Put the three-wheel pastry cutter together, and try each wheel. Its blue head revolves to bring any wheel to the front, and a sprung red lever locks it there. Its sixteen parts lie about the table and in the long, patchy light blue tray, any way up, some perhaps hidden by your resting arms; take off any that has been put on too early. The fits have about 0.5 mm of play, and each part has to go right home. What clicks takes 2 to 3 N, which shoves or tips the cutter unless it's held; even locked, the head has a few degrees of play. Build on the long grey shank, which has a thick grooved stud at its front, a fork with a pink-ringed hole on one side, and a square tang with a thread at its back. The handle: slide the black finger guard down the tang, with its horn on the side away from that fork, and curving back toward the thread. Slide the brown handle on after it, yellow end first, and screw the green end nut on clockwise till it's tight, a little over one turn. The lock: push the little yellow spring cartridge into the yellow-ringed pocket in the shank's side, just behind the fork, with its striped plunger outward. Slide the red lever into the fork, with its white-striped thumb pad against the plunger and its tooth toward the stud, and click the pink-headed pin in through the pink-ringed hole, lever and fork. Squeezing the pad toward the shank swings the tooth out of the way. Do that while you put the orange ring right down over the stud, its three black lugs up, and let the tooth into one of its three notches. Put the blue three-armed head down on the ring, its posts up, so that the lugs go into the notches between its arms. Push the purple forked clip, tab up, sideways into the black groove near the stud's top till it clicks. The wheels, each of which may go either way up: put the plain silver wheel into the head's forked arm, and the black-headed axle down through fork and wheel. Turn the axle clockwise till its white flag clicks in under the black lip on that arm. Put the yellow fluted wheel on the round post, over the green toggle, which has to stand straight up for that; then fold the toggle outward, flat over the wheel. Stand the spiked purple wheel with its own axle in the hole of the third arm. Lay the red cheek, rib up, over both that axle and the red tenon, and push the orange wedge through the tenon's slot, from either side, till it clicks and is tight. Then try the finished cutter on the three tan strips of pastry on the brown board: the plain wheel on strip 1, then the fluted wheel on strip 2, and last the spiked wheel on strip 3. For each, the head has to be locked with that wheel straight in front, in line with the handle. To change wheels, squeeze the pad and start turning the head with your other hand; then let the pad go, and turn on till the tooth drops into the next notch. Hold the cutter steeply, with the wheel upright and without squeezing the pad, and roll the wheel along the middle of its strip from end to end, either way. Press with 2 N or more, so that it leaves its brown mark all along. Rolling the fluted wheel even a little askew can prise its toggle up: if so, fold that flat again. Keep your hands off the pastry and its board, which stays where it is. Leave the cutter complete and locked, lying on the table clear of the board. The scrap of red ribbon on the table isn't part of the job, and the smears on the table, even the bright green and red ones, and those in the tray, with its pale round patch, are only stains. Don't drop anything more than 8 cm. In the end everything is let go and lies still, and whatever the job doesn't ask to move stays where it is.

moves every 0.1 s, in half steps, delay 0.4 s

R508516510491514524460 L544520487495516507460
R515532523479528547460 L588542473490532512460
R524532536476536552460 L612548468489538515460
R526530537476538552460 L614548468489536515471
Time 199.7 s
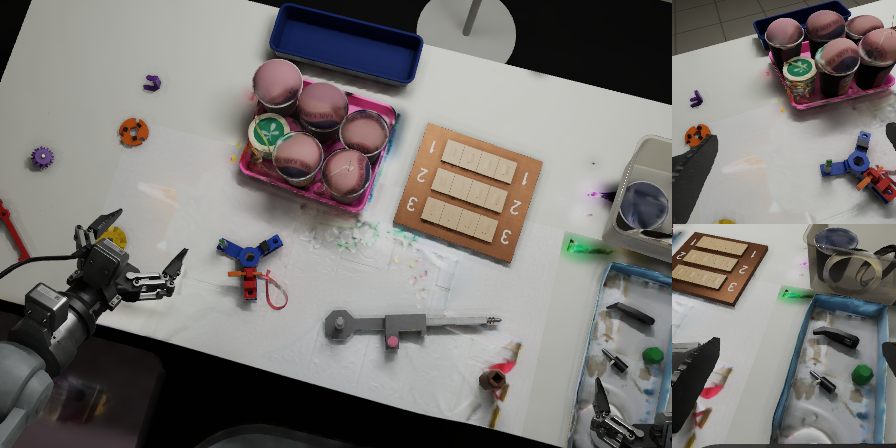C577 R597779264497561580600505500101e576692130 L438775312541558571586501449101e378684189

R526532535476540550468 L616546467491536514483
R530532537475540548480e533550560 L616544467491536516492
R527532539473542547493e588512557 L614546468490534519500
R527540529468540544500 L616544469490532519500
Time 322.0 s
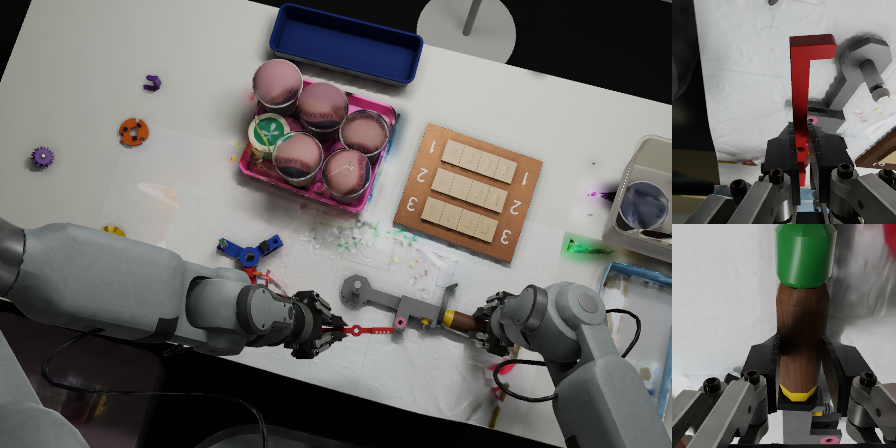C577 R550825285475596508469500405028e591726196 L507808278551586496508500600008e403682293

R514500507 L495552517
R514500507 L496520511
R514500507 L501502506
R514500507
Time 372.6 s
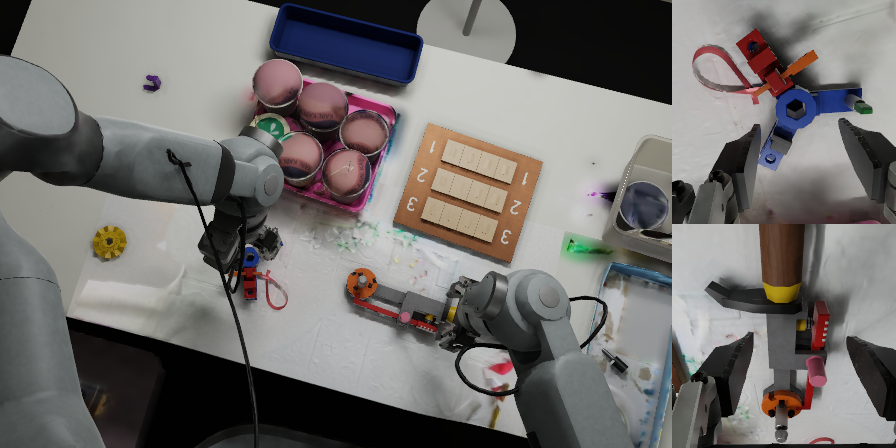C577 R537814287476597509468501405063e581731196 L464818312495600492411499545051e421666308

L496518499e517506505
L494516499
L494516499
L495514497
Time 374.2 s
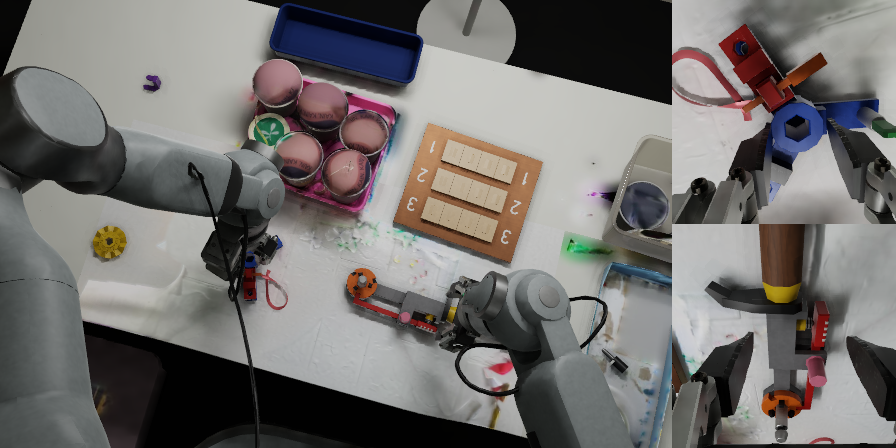C577 R537814287476597509468501405063e581731196 L463825312495600493411499545035e425671309

L498502498
L498502498
L498502498
R514476497507486496500 L500470498500494500490
R529454492515472493500 L503438495500490500490
R534440489519464492500 L523432495504466499490
R530438486519464492500 L545446490506444499490
R514462491511480496500 L554460483504434499490
R500486498504494499500 L554468484504432499490
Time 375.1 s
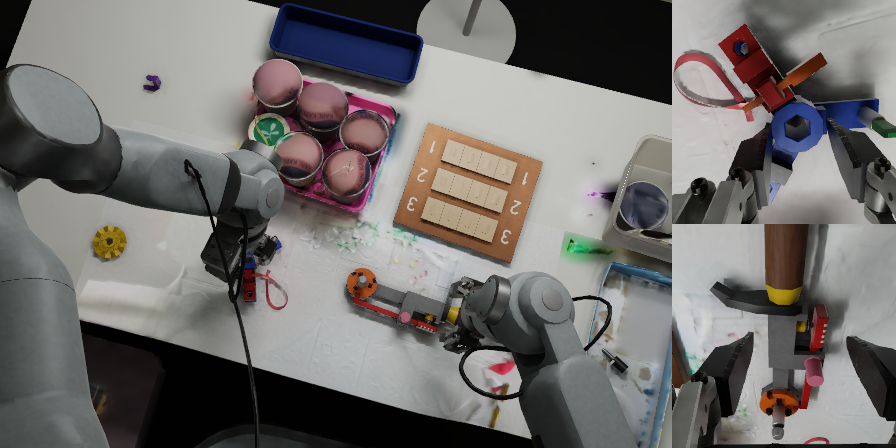C577 R541810287478597511477506403063e585729194 L463820312495600493409498542035e423669308

R494500499e517492511 L554474483503432497490
R496500501e521490514 L551476479503430497490
L551478479502430498490
R497498503 L553478479501430496490e492518493
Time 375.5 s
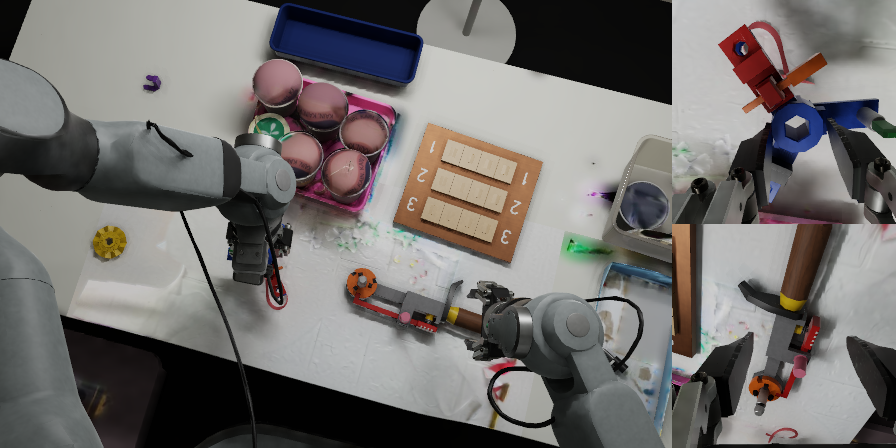C577 R545802285479597516492514401063e594724190 L472811311497600496400497497035e418666307

R496500501 L553478481501430496490e494522491
L552478483501432496490
Re512494510 L555480482499430496490
Re515492511 L555480480497430495490
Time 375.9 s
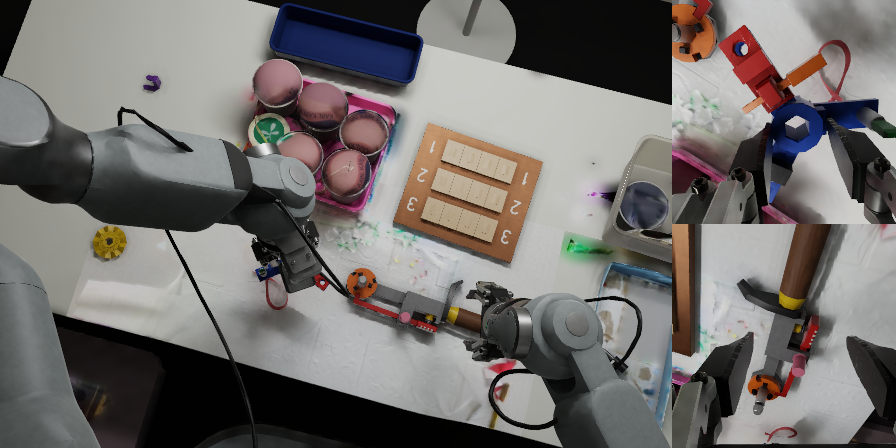C577 R545802285479597515492514401063e596723191 L483807307501600498415500447035e415670305

L555480480496430493490
R497500503 L547480490502432498490e598410557
R497500503 L540484496500424500490e586434541
L542486493500418500490e558474522
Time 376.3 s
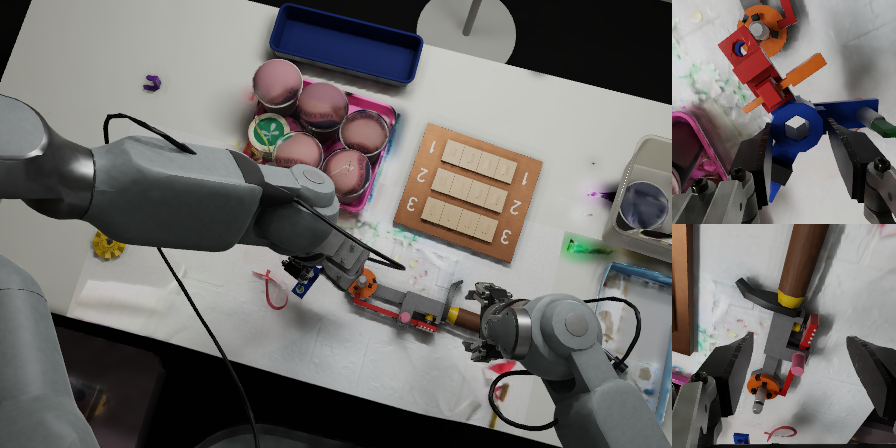C577 R545802284479597515492514401063e597722191 L494803303505600498453501412035e417672305

L536500494500428500490e539506508
L532516489498444500490
L518542490498474498490
Re510494508 L507558496498492498490e542518503
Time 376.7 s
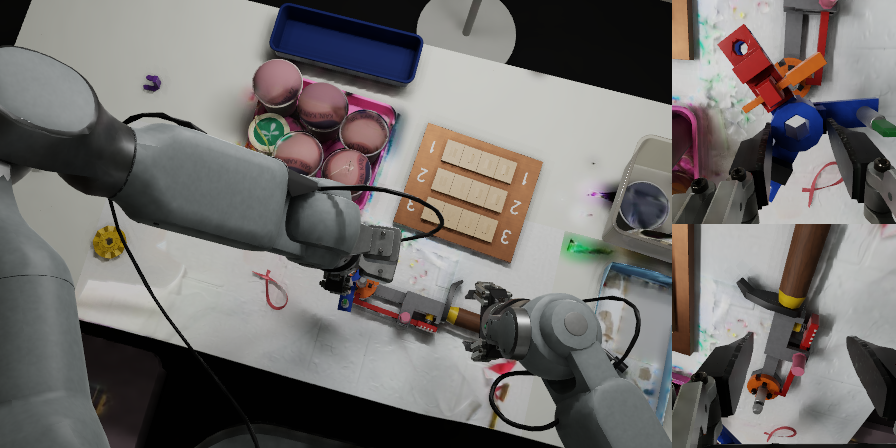C577 R545802285479597515493514401063e598722192 L504800301510600500495501400035e427666310

Re510494508 L496540499e538500506
R504500499 L493514504
L497502505
hold
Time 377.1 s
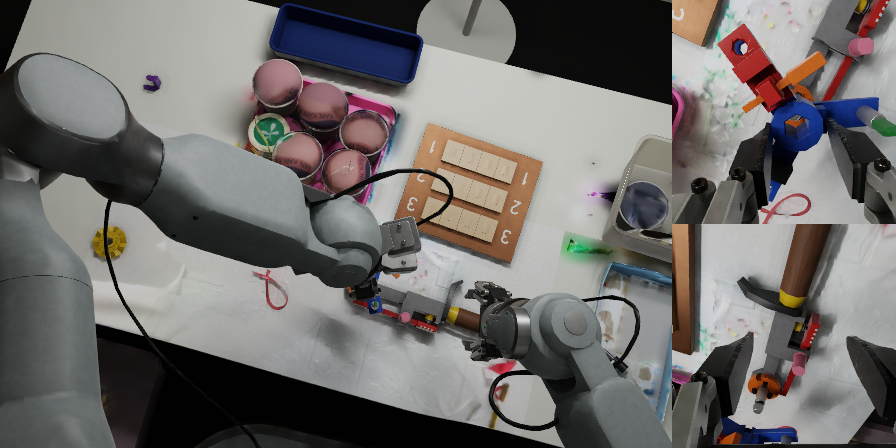C577 R544802285479596516492514401063e598721192 L508807299510599501520499402035e433669311

hold
hold
hold
L493504497
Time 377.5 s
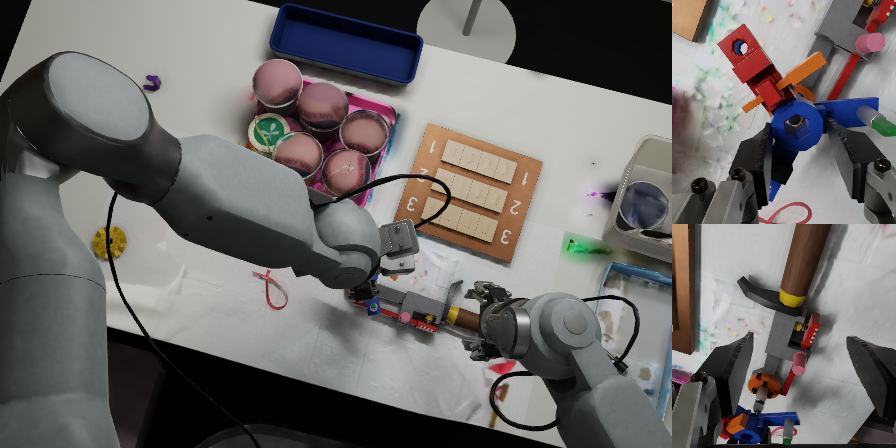C577 R545802285479597515492514401063e599721193 L508808300510600502520500402035e436669311

L489508498498502502490
L487508499e533474509
L492510502e543470511
L493510506501504504490
L491508504
L497502503
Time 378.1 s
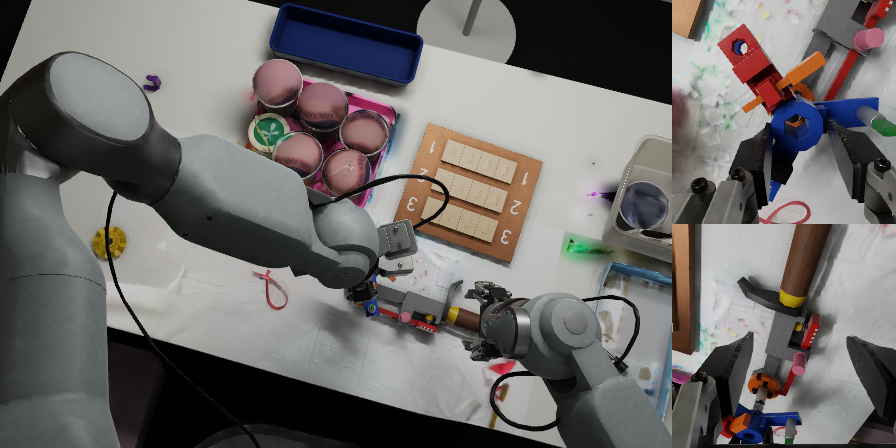C577 R545802285479597516492514401063e599721193 L507809299509600500520498402035e437668312

hold
hold
hold
hold
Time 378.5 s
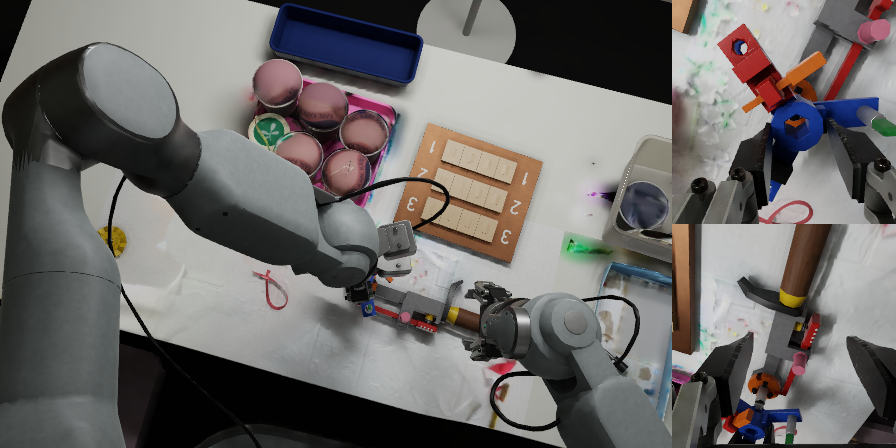C577 R545802285479597516492514401063e599721193 L506810299508600500519499402035e442666313

hold
L500504500
L500508500
L500514500
L500516498e527496502
L500514498e529492504
L496514501
L497516503
L498514500
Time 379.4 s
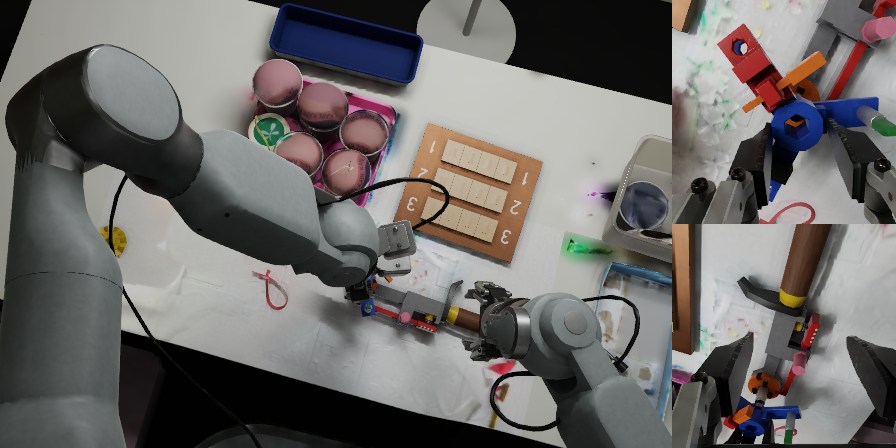C577 R545802285479597516492514401063e599721193 L506812299508600500519499402035e443666313

L498514498
L498516498
L500514498
L500514498
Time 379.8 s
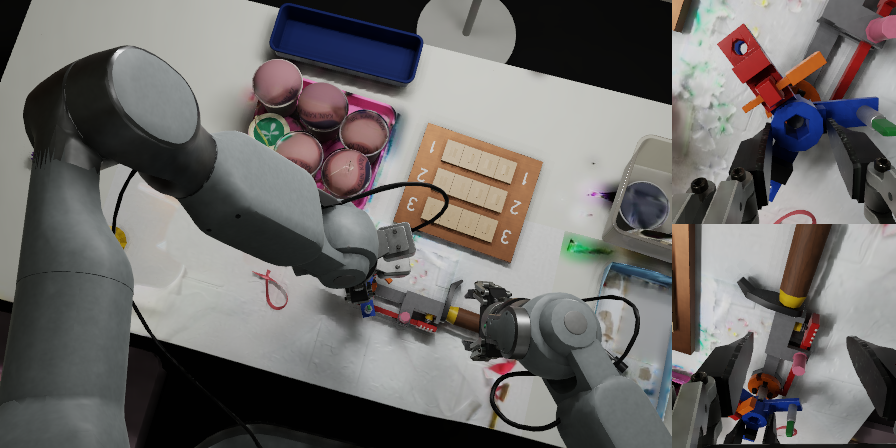C577 R545802285479597516492514401063e599721193 L506815300508600500519499402035e446666313

L500516498
L500514498
L500514498
L500514498
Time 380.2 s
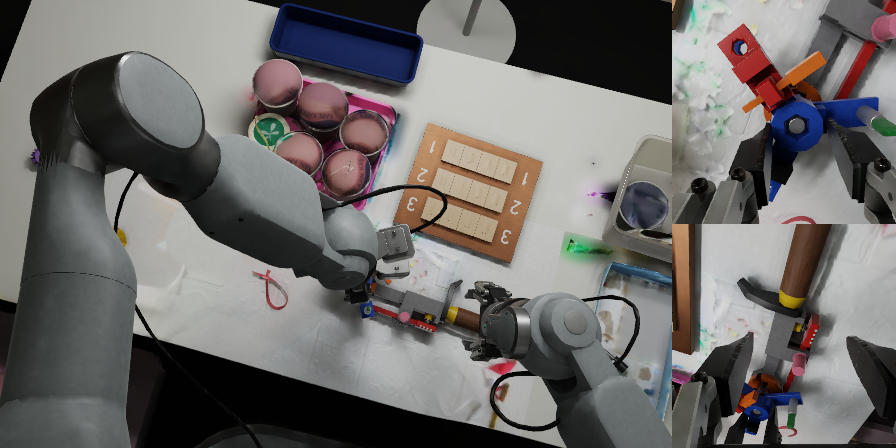C577 R545802285479597516492514401063e599721193 L506817300507600500519499402035e447668312

L498512498
L500510498
L500506498
hold
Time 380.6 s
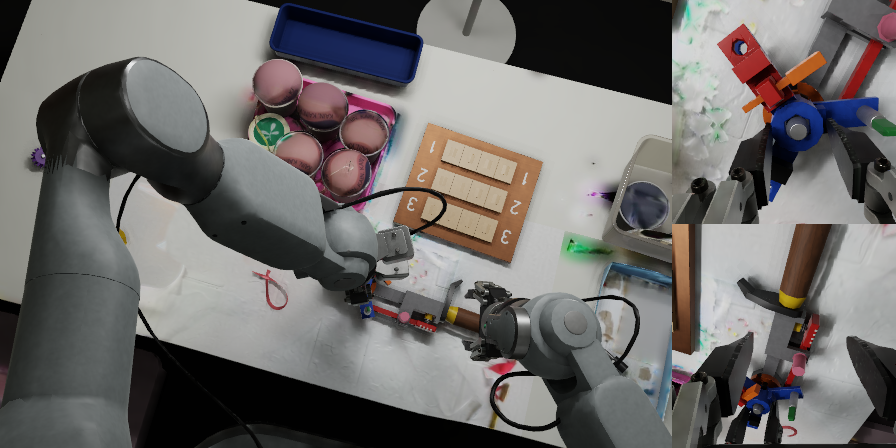C577 R545802285479597516492514401063e599721193 L506820300507600500519499402035e448670312

hold
hold
R491502504514472499460
R481506508531444500460
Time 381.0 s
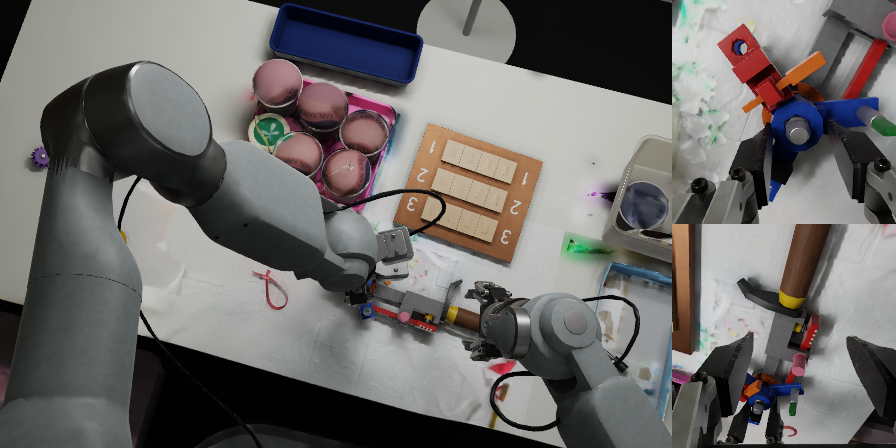C577 R545802285479597516492514401063e600720192 L506821300507600500519499402035e448671312

R478512503535434499468
R477512499534434497487
R478512503537436492500
R480514500539438490500e524476487
R477514499539438490500e520480490
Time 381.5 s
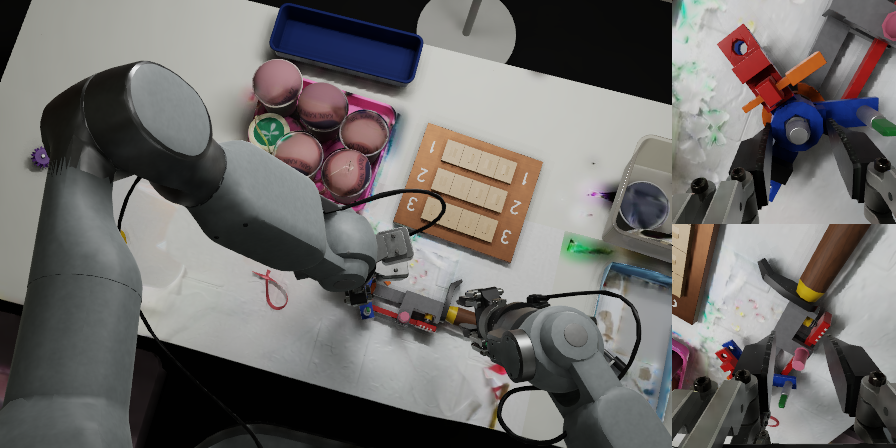C577 R542803287473593525523532408025e604717190 L506821300507600500519499402035e448671312

R479516498540440487500
R482516500542442485500
R480516500543442483500
R480516504545444480500
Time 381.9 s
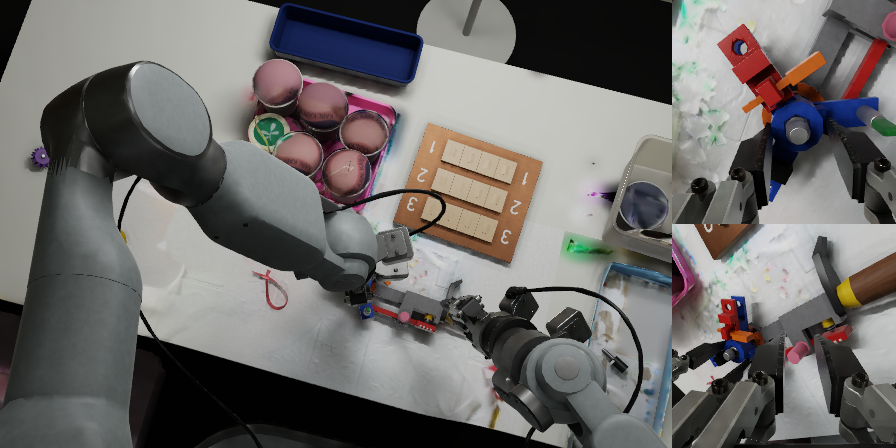C577 R536804289463584539565554447022e610711188 L506821300507600500519499402035e448671312

R480516502545446480500
R483516506548450477500
R485516507550452475500e496506509
R480516504550454475500e491512508
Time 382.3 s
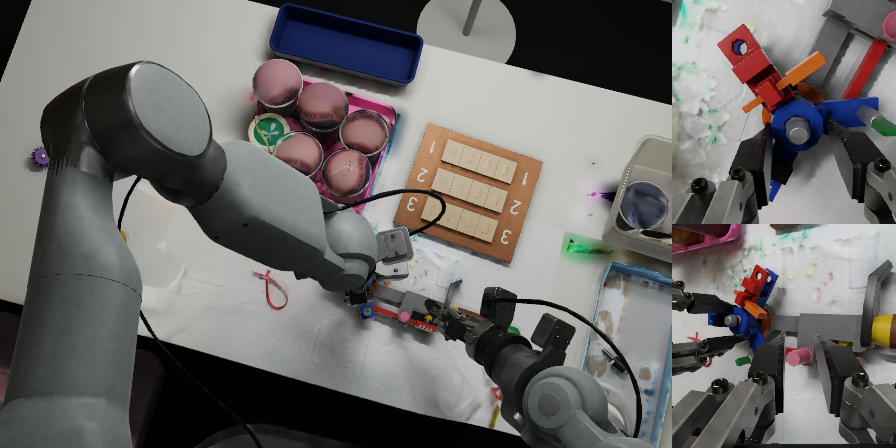C577 R532806290455576548583555491022e613708189 L506821300507600500519499402035e448671312

R481516506552458475500
R480518504553458472500
R481516506553460472500
R491512506531478483500
